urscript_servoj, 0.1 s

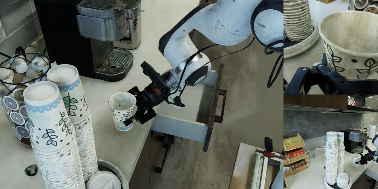R joints -6 12 -21 -138 92 111 33, 545 -41 83, 59 72 -37, 77 -64 -1, 75. Camera 206 526 763, 32 -68 -66, -91 -42 0
servoj([-0.0979, 0.2117, -0.3688, -2.4030, 1.6092, 1.9451, 0.5728])
rq_move(39)

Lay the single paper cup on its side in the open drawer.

servoj([-0.0905, 0.2087, -0.3695, -2.4008, 1.6091, 1.9535, 0.5731])
rq_move(38)
